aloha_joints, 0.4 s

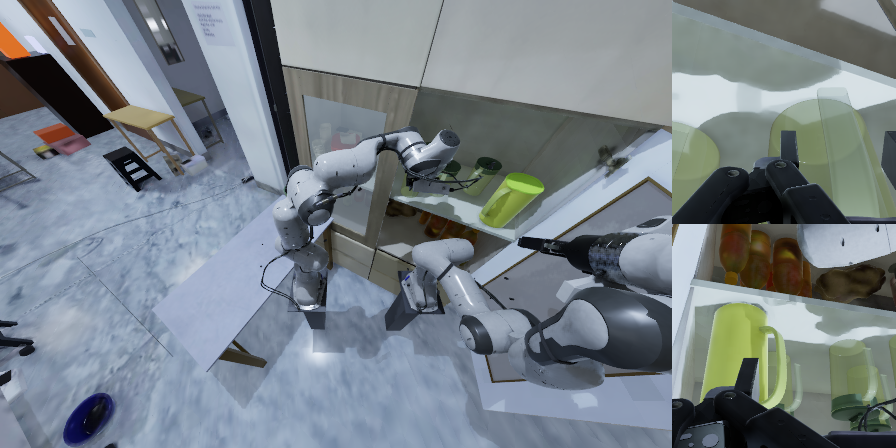R joints 9 -92 5 -92 -18 39 7, -164 -380 661, 62 -16 -76, 26 97 0, 89. L joints -28 -3 -40 -100 17 109 -65, 285 -227 465, 37 -6 -93, 15 99 0, 52. Camera -454 136 1104, 63 2 -78, 2 -100 -1
[-0.490, -0.058, -0.697, -1.753, 0.304, 1.899, -1.128, 0.59, 0.162, -1.598, 0.088, -1.610, -0.320, 0.681, 0.114, 1.00]

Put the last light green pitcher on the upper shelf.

[-0.500, -0.232, -0.653, -1.866, 0.198, 1.888, -1.068, 0.58, 0.162, -1.598, 0.088, -1.610, -0.320, 0.681, 0.114, 1.00]
